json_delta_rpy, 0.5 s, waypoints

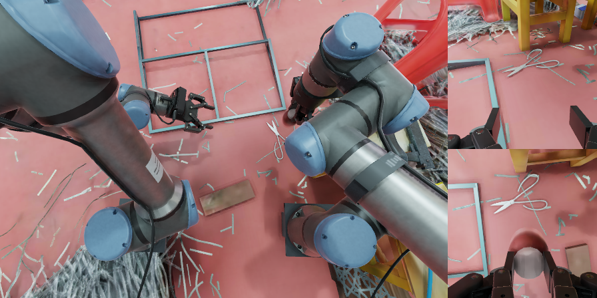R 332 -187 340, 0 0 -100, -99 -17 0, 31. L 383 61 153, -5 -89 -46, -100 5 0, 72. Camera 77 5 945, 23 1 -97, 3 -100 0

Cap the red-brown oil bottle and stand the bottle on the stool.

{"right": {"position": {"x": -40.3, "y": -111.8, "z": 57.4}, "rotation": {"roll": 0.1, "pitch": 0.0, "yaw": 0.1}, "grip": 0.00}, "left": {"position": {"x": 0.7, "y": 0.5, "z": 0.3}, "rotation": {"roll": 0.0, "pitch": -0.1, "yaw": 0.0}}}
